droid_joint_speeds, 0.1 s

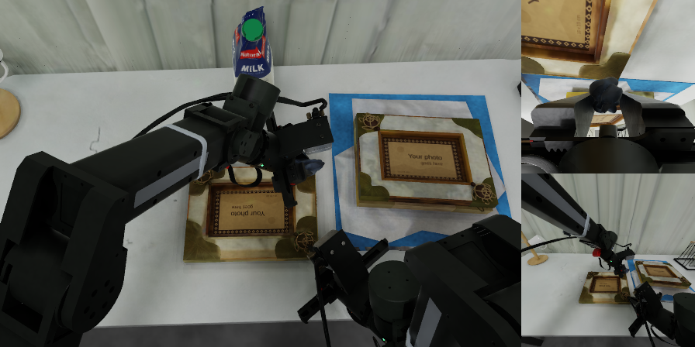R joints 22 134 25 80 -15 -9, 337 -72 40, 68 56 -48, -64 77 -1, 0. L joints -25 147 107 -23 26 47, 480 -59 61, 17 -61 -77, 98 22 5, 27. Camera 152 -5 702, 44 3 -90, 3 -100 -2

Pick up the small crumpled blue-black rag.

[0.00, 0.00, 0.00, 0.00, 0.00, 0.00, 1.00, 0.27, -0.28, -0.55, 0.14, 0.14, 0.27, 1.00]
